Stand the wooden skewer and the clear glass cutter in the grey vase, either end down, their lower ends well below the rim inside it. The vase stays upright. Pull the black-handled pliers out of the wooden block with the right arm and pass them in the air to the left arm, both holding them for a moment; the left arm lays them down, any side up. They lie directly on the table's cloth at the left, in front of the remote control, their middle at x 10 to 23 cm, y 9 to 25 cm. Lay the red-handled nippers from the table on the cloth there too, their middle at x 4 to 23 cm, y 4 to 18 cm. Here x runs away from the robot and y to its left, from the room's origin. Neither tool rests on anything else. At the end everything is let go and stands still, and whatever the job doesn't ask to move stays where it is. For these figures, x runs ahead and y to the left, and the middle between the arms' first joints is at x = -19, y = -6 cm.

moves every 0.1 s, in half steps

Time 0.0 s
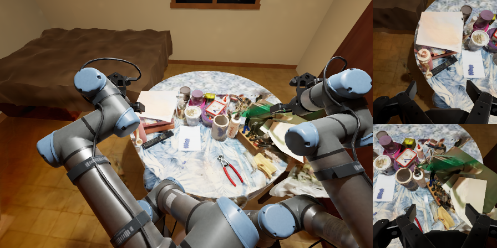C550 R605630377500587550600501499088 L441629381500587549600501499087

R501512501497508506467 L510508498
R504522504498516511467 L518514498497498500500
R507532507497520516469 L525518496
R507532507497520516487 L525518496496496499500
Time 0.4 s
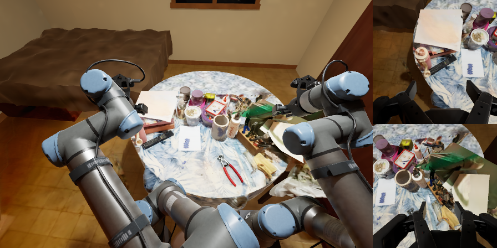C550 R606633378498587549599508490054 L444632380499588548600501500087

R506532505495520514500 L525520496
R506532505495522514500 L525518496
R506532505495522514500 L525518496497498500500
R506532505495522514500 L525518496
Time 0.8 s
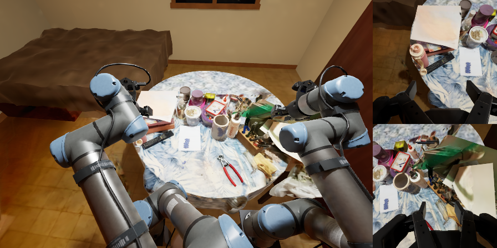C550 R607639379496588547596517476055 L449635379499589546600500502087

R506532505497520516500 L525520496496496499500
R506532505497520516500 L525520496
R507532507497520516500 L525518496499496499500
R506532505495522514500 L525518496497498500500
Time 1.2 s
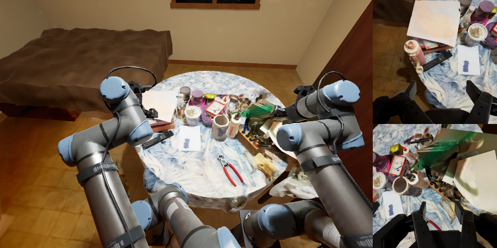C550 R608645380493589545590525464055 L453639378499589545600500504087

R507532507495522514500 L525518496
R506532505495522514500 L525518496496498499500
R507532507497520516500 L524520497
R506532505497520516500 L525518496497496497500
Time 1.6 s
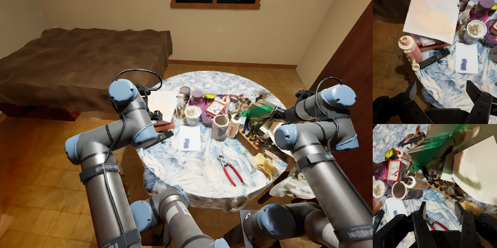C550 R609651381491589544581532452055 L458642378499590543600499505087

R506532505497520516500 L525520496
R506532505495520514500 L525518496497496500500
R506532505495520514500 L525520496
R507532507495522514500 L525520496497496500500
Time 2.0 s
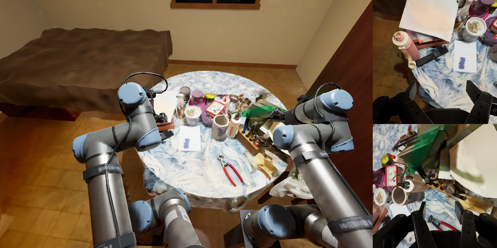C550 R610656382488589543571538441055 L463646377498591542600499507087

R506530505495522514500 L525520496496498499500
R506532505497522516500 L525518496
R506532505497520516500 L525518496496498499500
R507532507497520516500 L525520496
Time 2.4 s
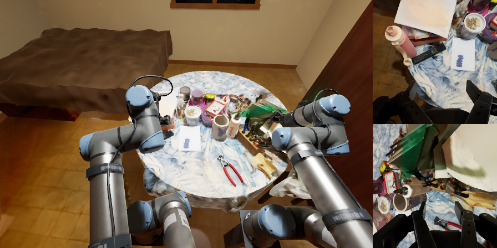C550 R611662383485589543558543431055 L467649376498592539600499509087

R507530507495520514500 L524520497497496500500
R506532505495522514500 L524520497
R506532505495522514500 L525518496496496499500
R506532505497520516500 L525518496
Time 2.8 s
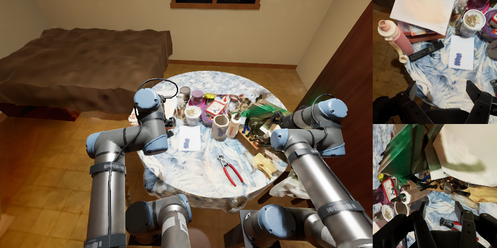C550 R612668384482589542544546423055 L472653375497593538599499511087

R506532505497520516500 L525520496
R506532505497520516500 L525520496499498499500
R506532505495522514500 L525520496496496499500
R506532505495522514500 L525520496
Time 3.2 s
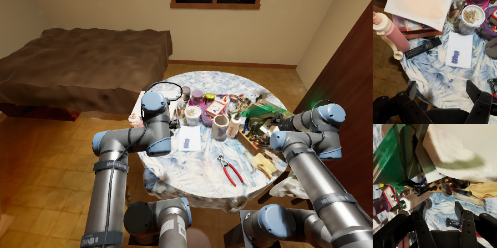C550 R613673385479588543529547417055 L477657374497593536599498512087

R506532505495522514500 L525520496
R507530507497520516500 L525520496499498499500
R509530505497520516500 L525518496496496499500
R507532504495520514500 L525518496
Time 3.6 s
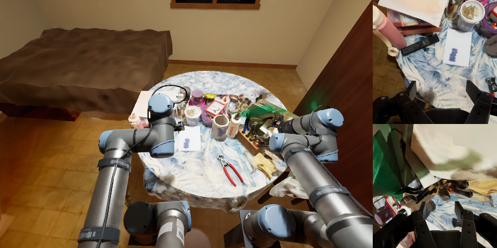C550 R614679386476587544513547413055 L481660373497594534599498514087

R504526504496518510500 L525518496
R503520503498512509500 L525520499499498499500
R501510501499506504500 L524520497496496499500
R503504500 L525520496
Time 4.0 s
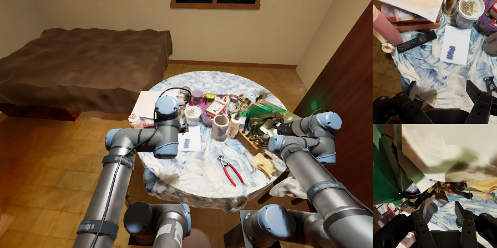C550 R615682386475586544505546412055 L486664372497595532599498516087

R500500500 L525518496
L527520497497498500500
L525520496
L525520496496496499500
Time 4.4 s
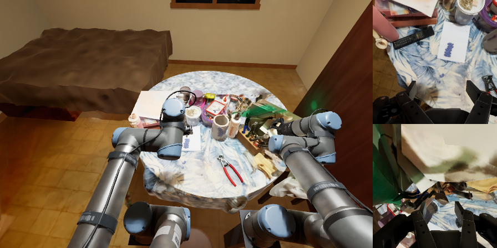C550 R615682386475586544505546411055 L491667372497595530599498517087

L525518496
L525520496496496499500
L525518496
L525520496496496499500
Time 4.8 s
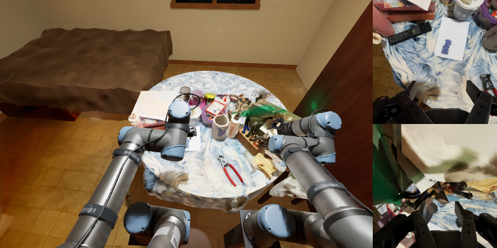C550 R615682386475586544505546411055 L495671371497596528598498519087

L527518497
L525520496
L525518496497498500500
L525520496
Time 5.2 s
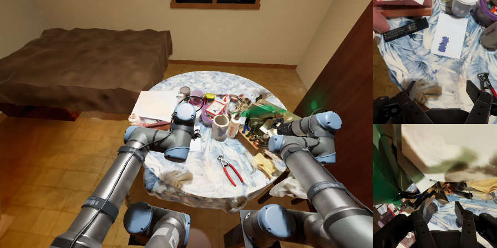C550 R615682386475586544505546412055 L500674370497596526598498521087

L527520497496496499500
L524518497
L525518496
L527518497499498499500
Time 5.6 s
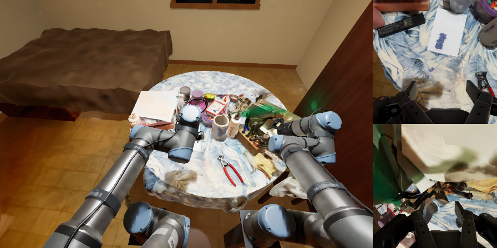C550 R615682386475586544505546412055 L504678369497597525597497522087

L527520497496496499500
L525520496
L525518496
L525518496499498499500
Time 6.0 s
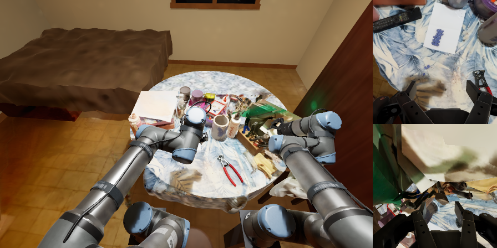C550 R615682386475586544505546412055 L509681368497597523597497524087

L525520496496496499500
L525518496
L527516497497498500500
L527518497497498500500
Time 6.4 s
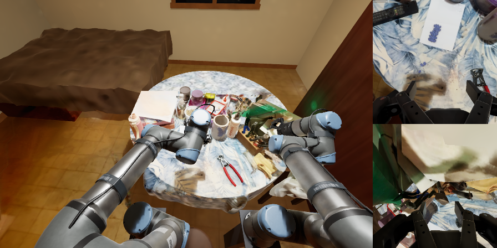C550 R615682386475586544505546412055 L514685367497598521597498526087

L527518497
L527518497499496499500
L527516497499496499500
L527518497
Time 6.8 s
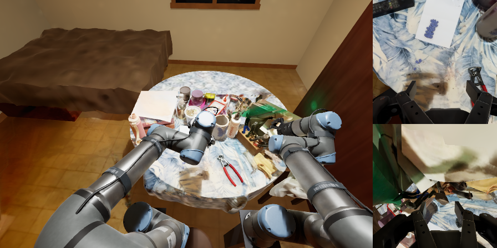C550 R615682386475586544505546412055 L518689366497598519596498528087

L527518497496498499500
L527518497
L525518496496498499500
L525518496499498499500
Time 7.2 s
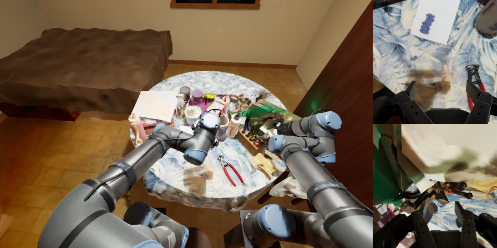C550 R615682386475586544505546412055 L523692366497599517596498529087

L527518497497496497500
L527518497
L527518497496496499500
L527518497
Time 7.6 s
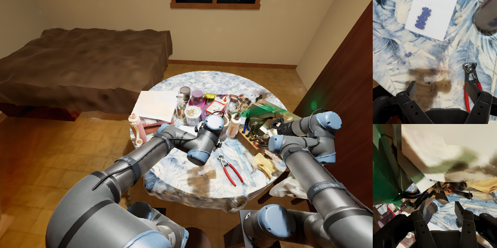C550 R615682386475586544505546412055 L527696365497599515595498531087

L527518497
L528518496499498499500
L527518497497496500500
L527518497
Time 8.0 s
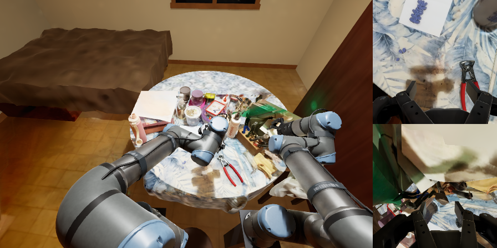C550 R615682386475586544505546412055 L532699364497599513595498533087

L527518497496498499500
L527518497
L527518497497498497500
L527518497499496499500
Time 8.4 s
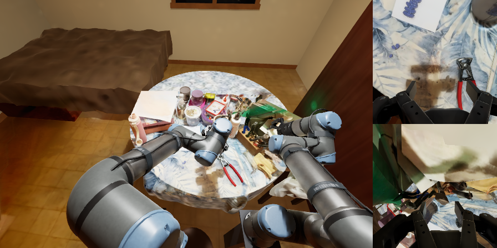C550 R615682386475586544505546412055 L537703363498599511594498534087

L527518497
L528518496497496500500
L528518496
L527518497496498499500
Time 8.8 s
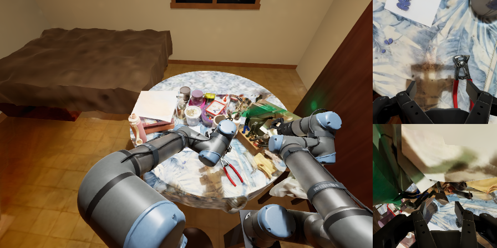C550 R615682386475586544505546412055 L541706362498600510593499536087

L527520497
L527520497496498499500
L528518496496496499500
L527518497
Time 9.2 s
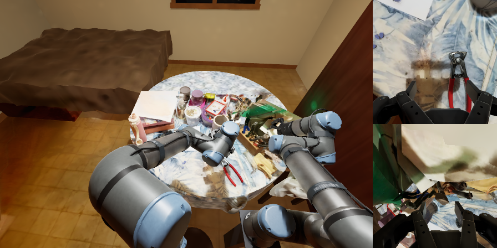C550 R615682386475586544505546412055 L546710362498600507593499537087

L527518494
L528518496499498499500
L528518496497496497500
L527518497
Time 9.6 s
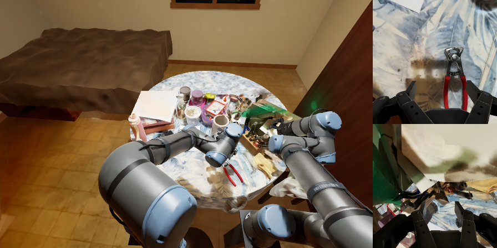C550 R615682386475586544505546412055 L551713361499600505592499539087

L527520497497498500500
L527518497497498500500
L524516497
L521514495497498497500
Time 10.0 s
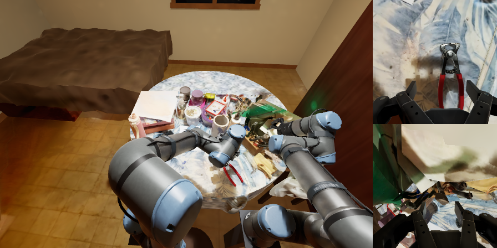C550 R615682386475586544505546412055 L555716360499600504592500540087

L518512498
L518512498497498500500
L517512499
L515510498497498500500
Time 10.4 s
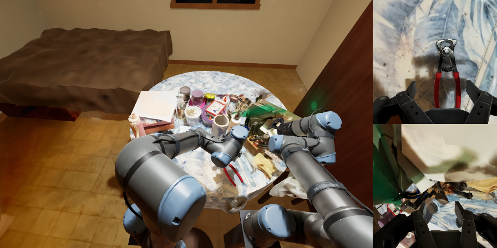C550 R615682386475586544505546412055 L558719359499600502591500541087

L511508499
L514506499
L511508499
L511508499499498499500
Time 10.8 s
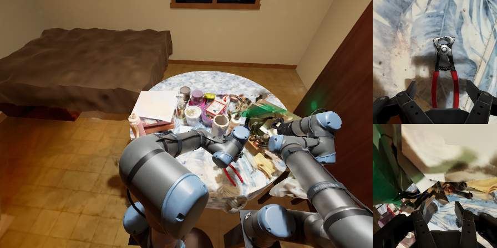C550 R615682386475586544505546412055 L560720359499600502591500541087

L508506500
L511506499
L508504500
L508504500
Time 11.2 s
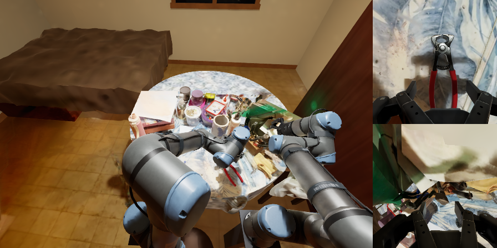C550 R615682386475586544505546412055 L561721359500600501591500542087

L507504501
L507504501
L507504501
L506502500500498500500
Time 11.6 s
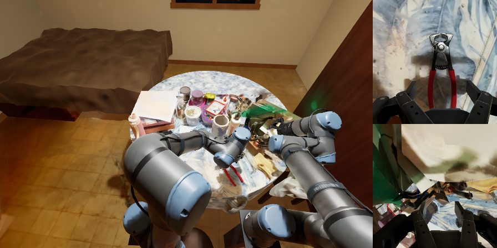C550 R615682386475586544505546412055 L562722359500600501591500542087

L506502500
L506502500
L506504500
L507504501
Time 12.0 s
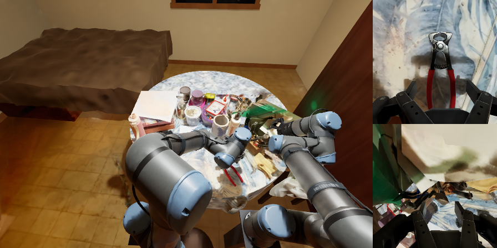C550 R615682386475586544505546412055 L563722358499600501591500543087

L507504501
L506502500499498499500
L506502500
L504502501
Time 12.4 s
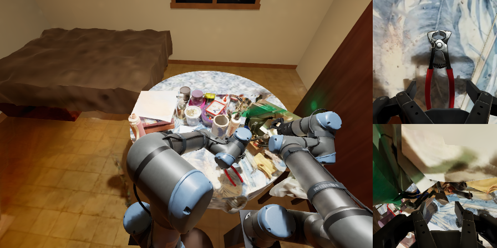C550 R615682386475586544505546412055 L564723358500600500590500543087

hold
hold
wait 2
R499508504 L501506499
R496516507 L501512499
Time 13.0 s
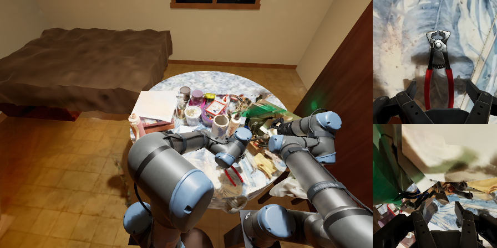C550 R615682387475586544505546412055 L564723358500600500590500543087

R497516506 L500512497
R496514504 L500512497
R497514506 L498514496
R496516507 L500514497
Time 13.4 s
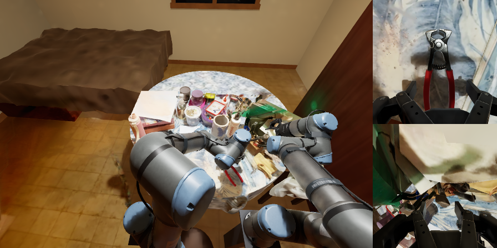C550 R614685388475586544505547412055 L564726358500600500590500543087

R497514506 L500512497
R496512504 L500510497
R496512504 L500512497
R497512503 L498510496
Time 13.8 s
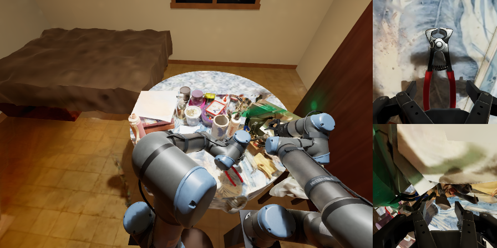C550 R613687389475586544505547412055 L564727358500600500590500543087

R497512503 L500510497
R497510503 L500508497
R499510504 L499508499
R500508503 L497508497
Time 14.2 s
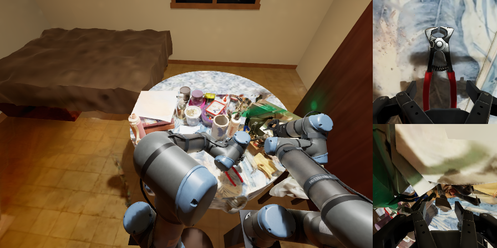C550 R613688390475586544505546412055 L564729358500600500590500543087

R499508501 L499508499
R499508501 L500506497
R499508501 L500504497
R499506501 L499504499
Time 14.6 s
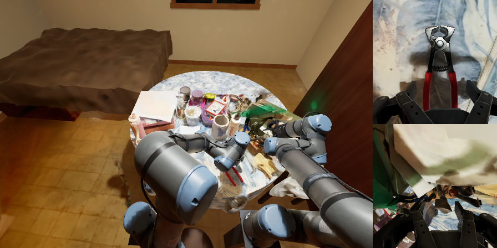C550 R613690390475586544505547412055 L564730358500600500590500543087

R499506501 L499506499
R499506501 L499506499
R499508501 L499506499
R499506501 L499506499
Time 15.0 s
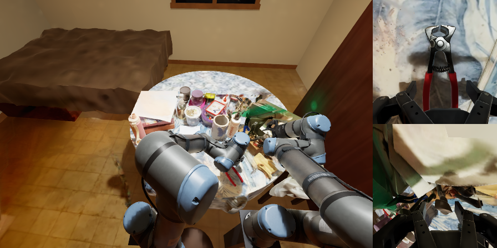C550 R612690390475586544505547412055 L564730358500600500590500543087

R499508501 L500506497
R499506501 L500506497
R499508501 L500506497
R499506501 L499506499
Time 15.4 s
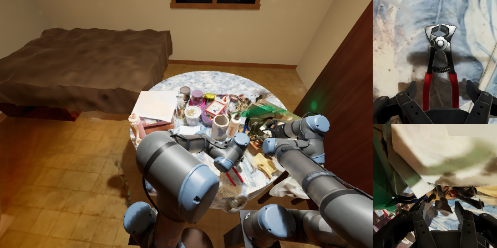C550 R612691391475586544505547412055 L564731358500600500590500543087

R499506501500500500460 L499504499500500500460
R500502500500500500460 L499502499500500500460
R500502500500500500460 L499500499499500501460
R500502500500500500464 L499500499499500501460
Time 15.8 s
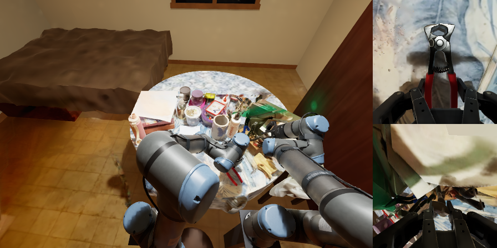C550 R612691391475586544505547412026 L564732357500600500590500543059

R500502500500500500474 L499500499500500500460
R500502500500500500474 L500500500500500500460
R501502499500500500474 L500500500500500500460
hold
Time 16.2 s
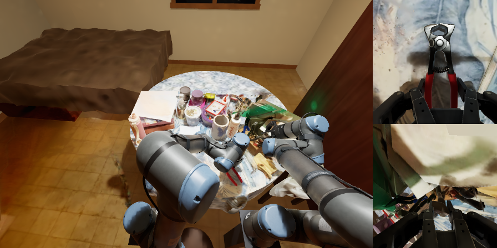C550 R612692391475586544505547412026 L564732357500600500590500543059

hold
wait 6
R501490499 L499488499
R501478499 L497478500
R503468497 L494468500
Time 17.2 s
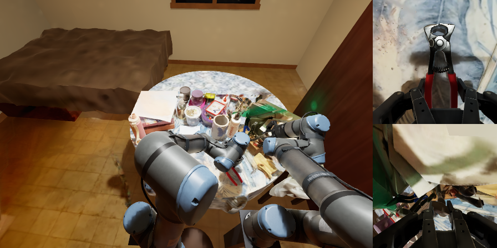C550 R612690391475586544505546412026 L563730357500600500590501543059

R503464497 L493468502
R503464497 L489472501
R501464499 L483478501
R503466500 L476484500
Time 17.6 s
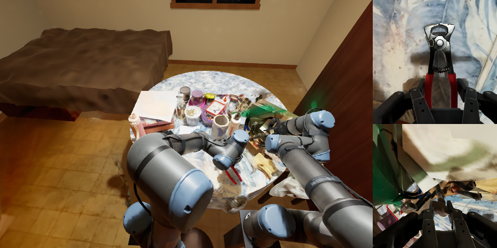C550 R612684390475586544505546412026 L561725357500600500590500543059

R501466499 L472486499
R501466499 L469488499
R501466499 L469488499
R501466499 L469490499
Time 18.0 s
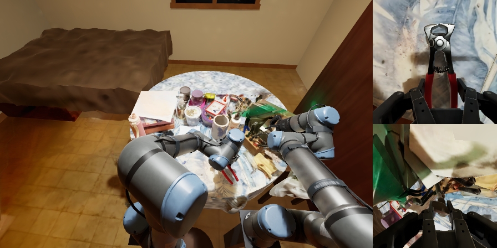C550 R613678390475586544505546412026 L555723357500600500590500543059

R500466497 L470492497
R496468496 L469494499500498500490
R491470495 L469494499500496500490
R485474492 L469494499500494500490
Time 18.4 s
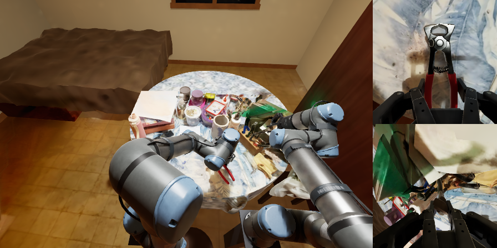C550 R612673389475586544505547412022 L550722356500600500589501545059

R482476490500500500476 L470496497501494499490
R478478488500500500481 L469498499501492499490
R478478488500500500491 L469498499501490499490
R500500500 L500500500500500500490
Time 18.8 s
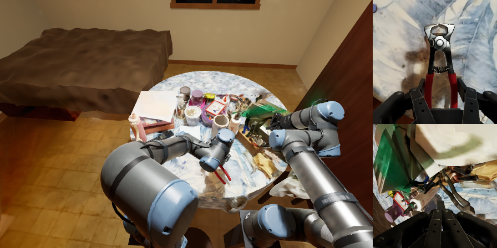C550 R608669387475586544505546412000 L544722356500600500587500549059

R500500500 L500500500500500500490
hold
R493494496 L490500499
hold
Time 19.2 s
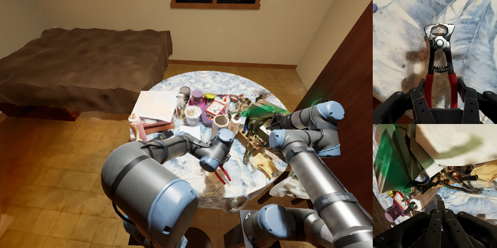C550 R608669387475586544505547412000 L544723356500600500587501549059

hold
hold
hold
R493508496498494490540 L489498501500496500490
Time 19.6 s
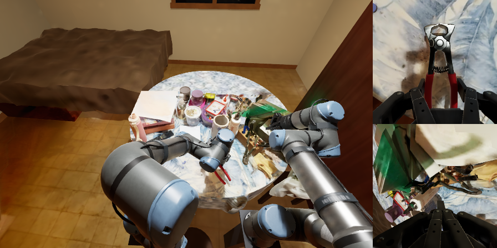C550 R608669387476587544506546412001 L544722356500600500587500549059

R488518492496488483540 L479500500500492500490
R482524490494482476540 L469500499500490500490
R484526488496482478540 L469502499500490500490
R482524490494482476536 L469500499500490500490
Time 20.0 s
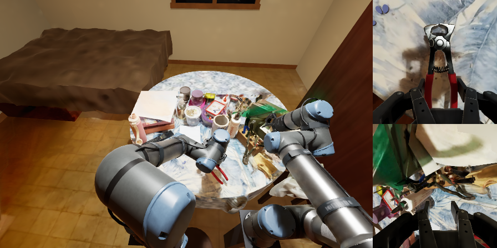C550 R605674385485591539522541412055 L538723356500600499584501555059

R484526488496484478523 L469502499500490500490
R482524490494484476510 L469500499500490500490
R482524490496484478500 L469502499501490499490
R482524490493482478500 L469500499501490499490
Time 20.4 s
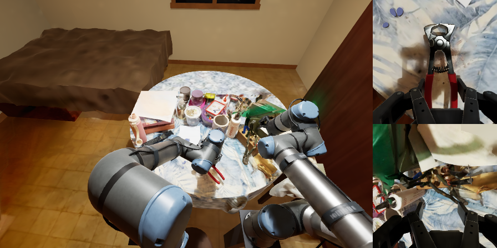C550 R602678383493593535535535413065 L533723355500600500581500559059

R484526488493482478500 L469502496500490500490
R484526488494482476500 L470500497500490500490
R482524490494482476500 L469502496500490500490
R482524490494484476500 L469500499500490500490
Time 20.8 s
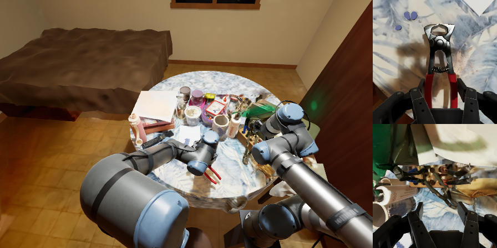C550 R599682381504595531549525417065 L528723355500600500577500564059

R482524490494484476500 L469502499500490500490
R484524488496484478500 L469502499500490500490
R482524490496482478500 L467502498500490500490
R484524491494482476500 L469500499500490500490
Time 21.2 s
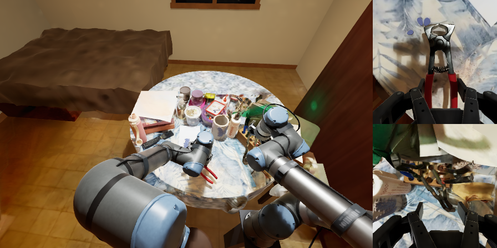C550 R596686379515594530561515422065 L522723355500600500572500569059

R484524491494482476500 L469500499500490500490
R485524490494484476500 L469502499500490500490
R484526488493484478500 L467502498500490500490
R482524490494484476500 L467502498500490500490
